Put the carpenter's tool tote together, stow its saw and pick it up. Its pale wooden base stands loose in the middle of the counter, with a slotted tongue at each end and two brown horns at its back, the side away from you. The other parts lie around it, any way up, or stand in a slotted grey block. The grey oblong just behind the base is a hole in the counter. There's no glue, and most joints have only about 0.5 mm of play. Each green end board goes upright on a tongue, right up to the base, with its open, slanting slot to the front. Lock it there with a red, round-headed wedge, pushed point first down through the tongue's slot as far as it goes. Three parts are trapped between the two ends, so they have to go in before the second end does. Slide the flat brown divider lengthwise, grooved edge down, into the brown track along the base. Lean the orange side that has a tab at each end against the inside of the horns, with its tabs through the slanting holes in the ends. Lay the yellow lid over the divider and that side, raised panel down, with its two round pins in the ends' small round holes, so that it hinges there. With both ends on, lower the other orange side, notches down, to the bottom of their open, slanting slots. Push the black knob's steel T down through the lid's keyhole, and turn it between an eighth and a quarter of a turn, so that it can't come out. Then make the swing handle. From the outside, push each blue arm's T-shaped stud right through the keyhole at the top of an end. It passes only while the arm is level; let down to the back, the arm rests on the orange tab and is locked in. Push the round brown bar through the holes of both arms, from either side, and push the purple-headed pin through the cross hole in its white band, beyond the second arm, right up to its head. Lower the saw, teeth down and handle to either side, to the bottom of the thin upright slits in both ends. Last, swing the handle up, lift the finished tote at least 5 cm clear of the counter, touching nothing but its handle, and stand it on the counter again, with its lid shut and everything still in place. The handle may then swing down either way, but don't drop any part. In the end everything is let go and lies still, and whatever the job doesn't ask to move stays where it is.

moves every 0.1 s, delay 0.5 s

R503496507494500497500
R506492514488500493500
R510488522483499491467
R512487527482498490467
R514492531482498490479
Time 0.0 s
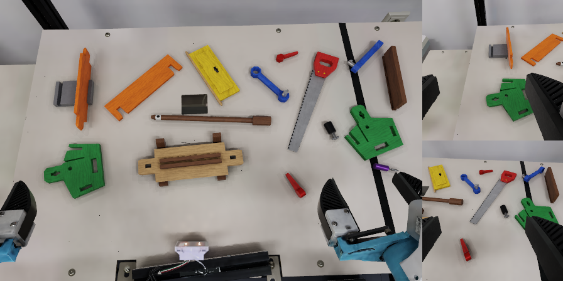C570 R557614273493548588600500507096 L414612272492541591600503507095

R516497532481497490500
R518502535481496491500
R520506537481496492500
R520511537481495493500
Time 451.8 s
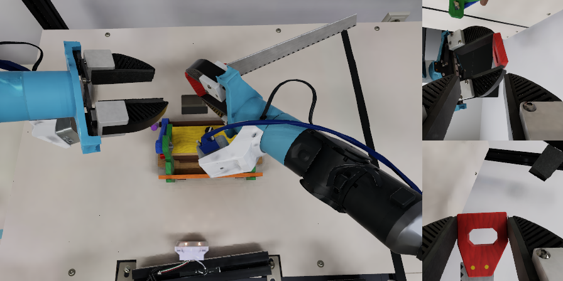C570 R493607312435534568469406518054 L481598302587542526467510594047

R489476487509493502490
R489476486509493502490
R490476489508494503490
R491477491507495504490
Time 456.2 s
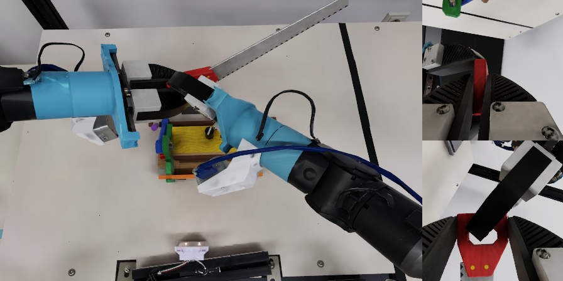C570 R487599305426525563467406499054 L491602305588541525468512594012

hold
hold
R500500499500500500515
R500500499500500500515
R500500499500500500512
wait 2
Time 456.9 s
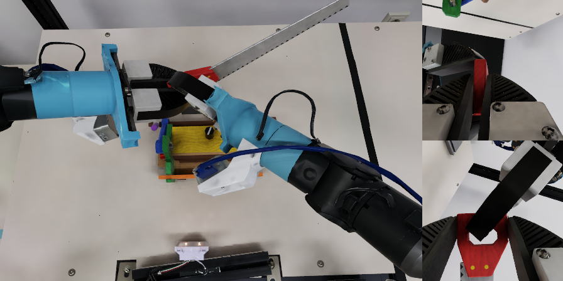C570 R487599305426525563467406499054 L491602305588541525468512594012

hold
hold
hold
hold
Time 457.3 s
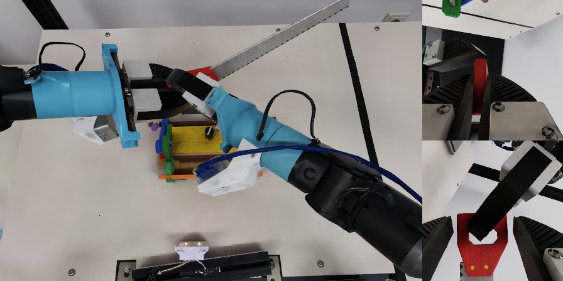C570 R487599305426525563466406499068 L491603305588541525468512594012

R510497492
R520494484
R523495481
R522499484
R529498496498507501500
R537497507496514503500
R535498510496515503500
R538500514494518504500
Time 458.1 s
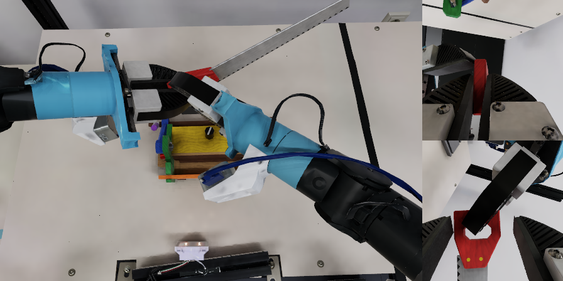C570 R490597301425524562468405497068 L491603305588541525468512594012

R541501517493520505500
R534502514494517504500
R537504513493518504500
R541505513491519505500
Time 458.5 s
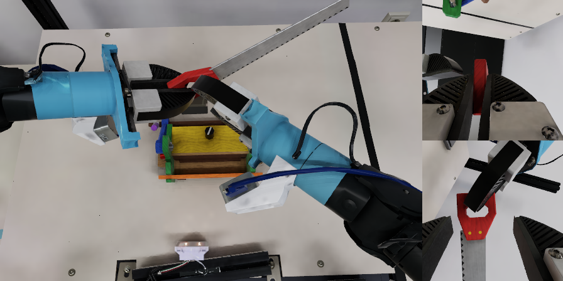C570 R498593299429522567470405499068 L491603305588541525468512594012

R547507512489522507500
R548509510487522508500
R546510505486522509500
R544511501485521510500
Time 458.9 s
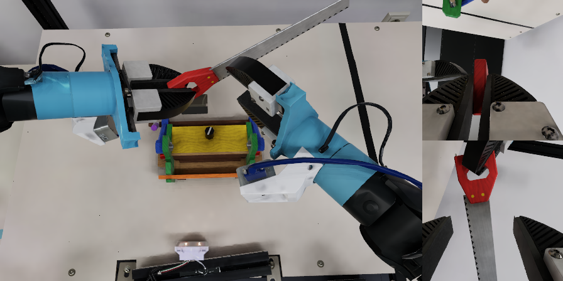C570 R508591303441521578477403509068 L491603305588541525468512594012

R540511497484520511500
R537512494484519512500
R531514489483516512500
R527515485483515512500
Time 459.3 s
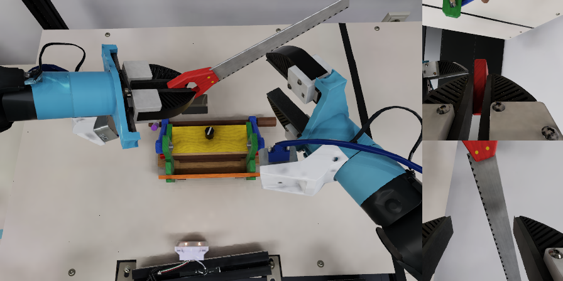C570 R521592307457526586487404523068 L491603305588541525468512594012

R520516480482513513500
R516516477482511514500
R509515473481509515500
R502514470481507517500
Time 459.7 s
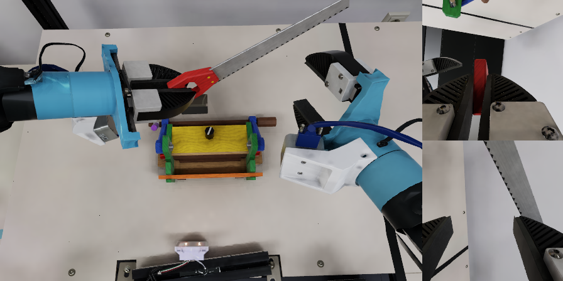C570 R533596305472537588505409540068 L491603305588541525468512594012

R494512466481504517500
R489510464481502518500
R485506465484500516500 L496505486500502502490
R483502468487498514500 L493510472501504504490
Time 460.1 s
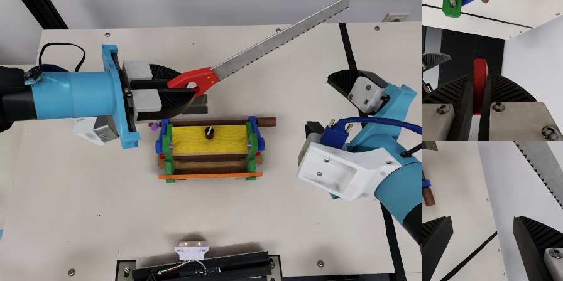C570 R540601299477550583524420555068 L491603305588541525468512594012

R483500471489497512500 L490514462501505505490
R489500481492498509500 L492511471501505504490
R487498480493497509500 L490514472501506505490
R484495477493496509500 L488517469501507507490
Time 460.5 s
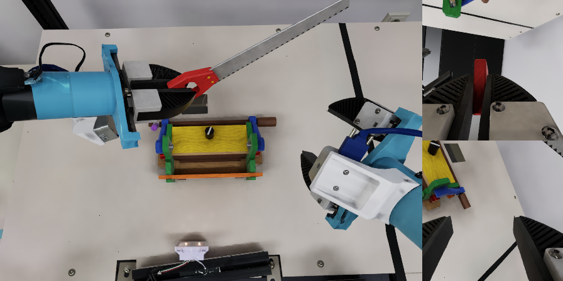C570 R538605288470561573541439568068 L491603304588541525468512594012

R480494472491494511500 L485522464501508509490
R485495478493496509500 L489517472501507507490
R491497487496497505500 L485519474501508508490
R497499495 L481522474502509509490
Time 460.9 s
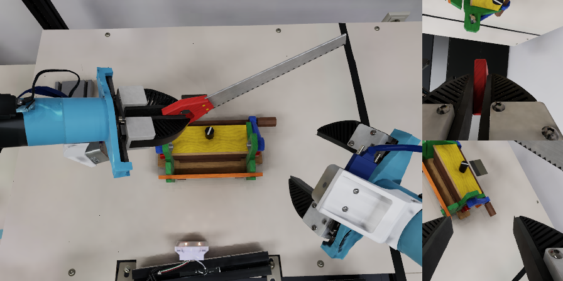C570 R533605280460564565546453575068 L489606295587545522471510595012

L477527470502511511490
L473531477501513513490
L470531486501514514490
L471528493500512513490
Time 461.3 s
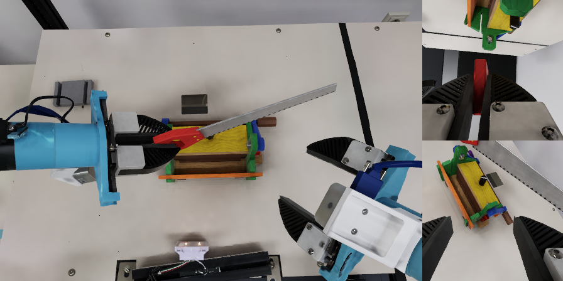C570 R528603273450563559547463580068 L485612285584551517476507597012

L477524503499509510490
L483518510499506506490
L488514514499504504490
L491511513498503503490
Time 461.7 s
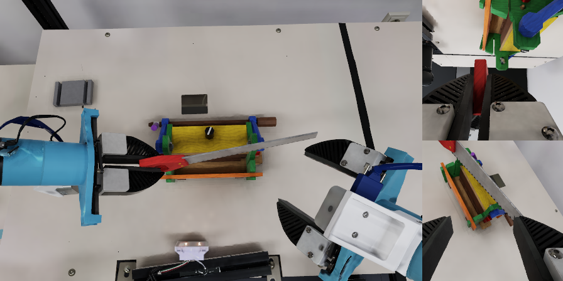C570 R527603272449563558547464580068 L477619278579561510486502599012

L493510510498503502490
L494509507498503502490
L494508506498503502490
L494507505498503502490
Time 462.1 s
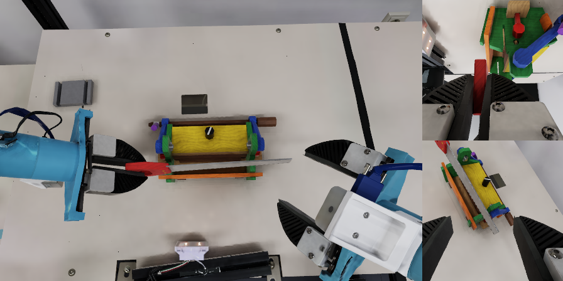C570 R527603272449564558547464581068 L470626279573569504494500600012

L494507506498502501490
L495507505498502501490
L496506503
L498504501
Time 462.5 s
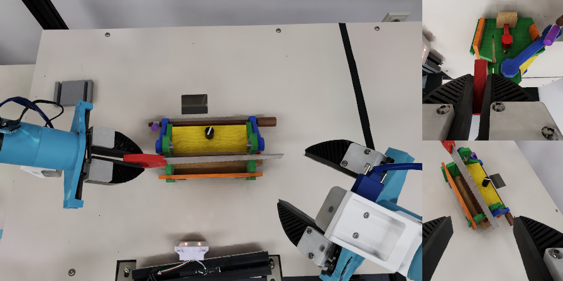C570 R527603272449564558547464581068 L468629283571570503495500600012

L498503500
L498502499
L498502499
L499503498
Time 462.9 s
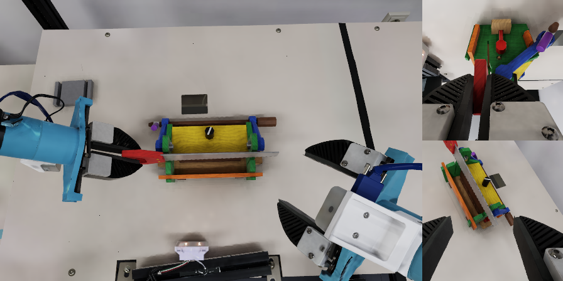C570 R527603272449564558547464581068 L467630285570571502496500600012

L499502498
hold
hold
hold
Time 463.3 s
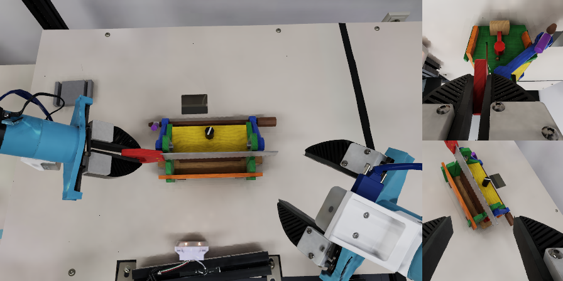C570 R527603272449564558547464581068 L466631286570572502496501600012

hold
L500503501
L499506503
L499506503
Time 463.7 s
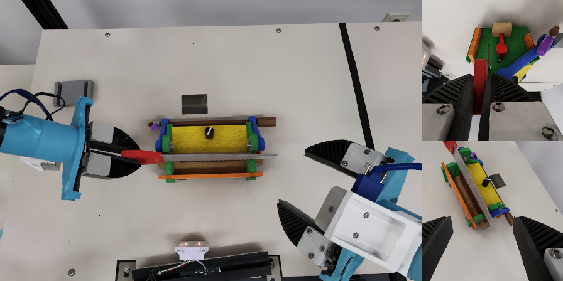C570 R527603272449564558547464581068 L466631285570572500498502600012

L499506504
L499507504
L499506504501498501490
L499504504
L500503503
L500502502
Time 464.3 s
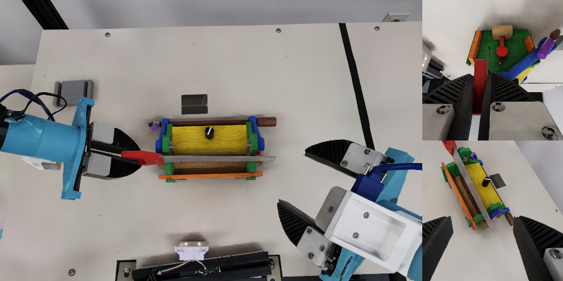C570 R527603272449564558547464581068 L466633285570572499499503600012

L500502502
L500502501
hold
hold
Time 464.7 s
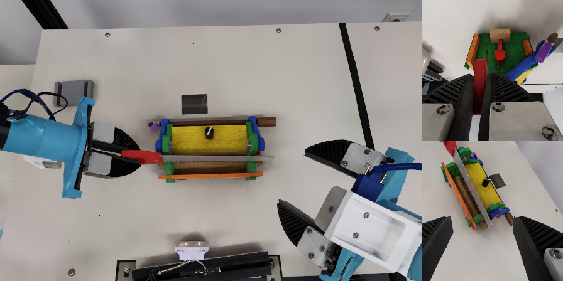C570 R527603272449564558547464581068 L465634286569572499499502600012

hold
L501498501
hold
hold
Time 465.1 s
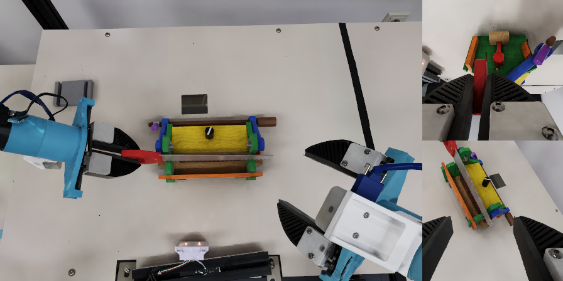C570 R527603272449564558547464581068 L465635286569573500498502600012

hold
hold
L501498500500500499490
L501500500
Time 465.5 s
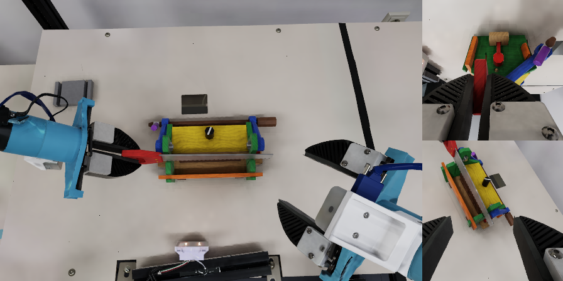C570 R527603272449564558547464581068 L465635286569572501497502600012

L501502500
L501504499
L500506499
L500507499
L500508499
L500510499
L500512499
L500511499499500499490
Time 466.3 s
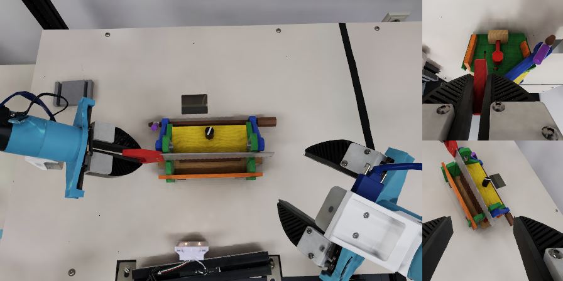C570 R527603272449564558547464581068 L466634287570572501497502600012

L499512499
L499512500499500498490
L499512499
L499514500
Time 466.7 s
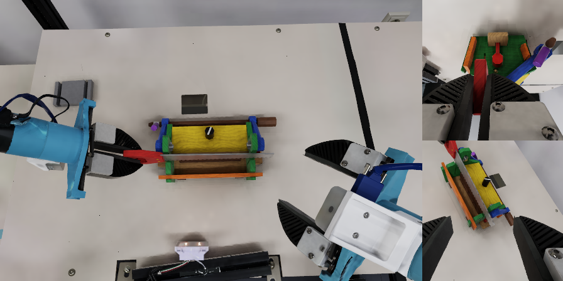C570 R527603272449564558547464581068 L466636287570572502497501600012

L499517500498500500490
L498517500
L500500500500500500490
L500500500
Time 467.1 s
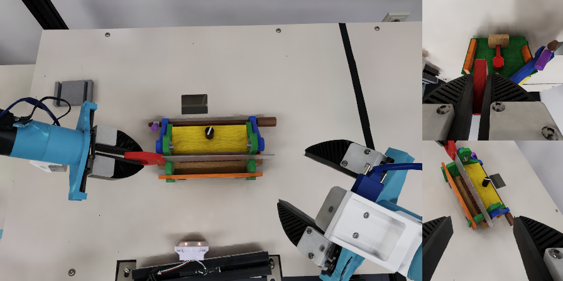C570 R527603272449564558547464581068 L466637286571570502497500600012

L499502501
L499502501
L498501501
L497500500
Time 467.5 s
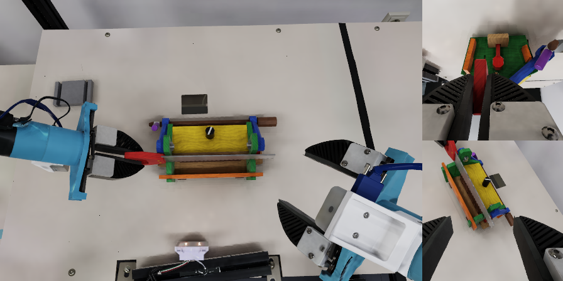C570 R527603272449564558547464581068 L466637287574568502498500600012

L496499500499499503490
L495497500498499503490
L495496500498499504490
L495496500499500504490
L496497500
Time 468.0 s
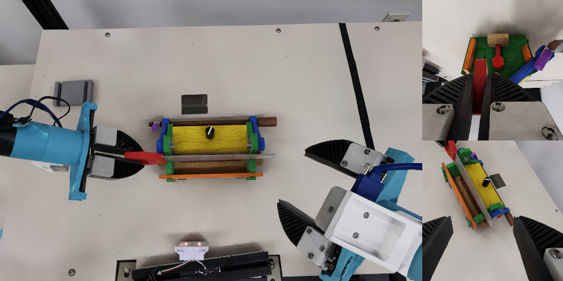C570 R527603272449564558547464581068 L466637287574568502498500600012

L497498500
L498499500
hold
hold
